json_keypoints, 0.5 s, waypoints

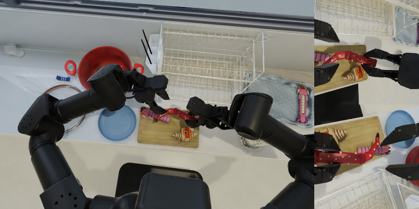R 373 -85 132, 12 38 -92, 96 -30 0, 32. L 406 35 178, -2 -54 -84, -100 4 0, 51. Camera 147 35 1019, 29 4 -96, 13 -99 0
{"right": {"points": [358.1, -131.1, 241.7, 347.9, -77.4, 131.8, 397.3, -92.7, 131.9]}, "left": {"points": [407.9, 99.6, 278.9, 369.8, 36.3, 177.8, 441.2, 33.4, 178.0]}}

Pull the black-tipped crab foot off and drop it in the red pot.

{"right": {"points": [358.3, -130.8, 241.8, 363.5, -81.9, 132.0, 382.6, -87.8, 132.0]}, "left": {"points": [403.4, 75.1, 232.9, 366.9, 9.3, 133.1, 436.7, 7.5, 133.2]}}
